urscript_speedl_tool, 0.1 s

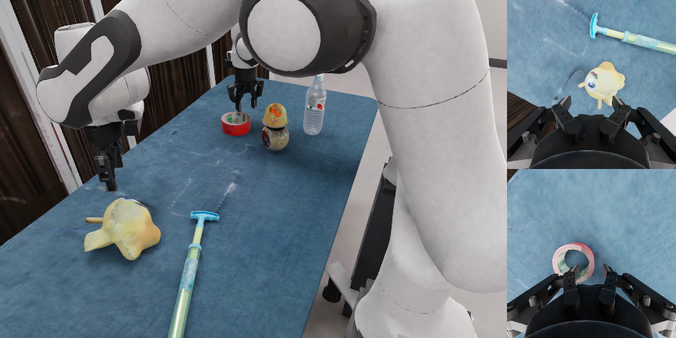R -28 577 1129, 0 100 0, 88 0 47, 50. L -320 493 610, -3 100 -3, 17 -2 -98, 85. Camera 662, 0 61 79, 100 0 0

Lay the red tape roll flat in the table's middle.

speedl(in_tool([0.002, -0.003, 0.002, 0.00, 0.00, 0.00]), a=5) # right
rq_move(104) # right
speedl(in_tool([-0.149, 0.102, 0.080, -0.02, 0.01, 0.05]), a=5) # left
rq_move(0) # left
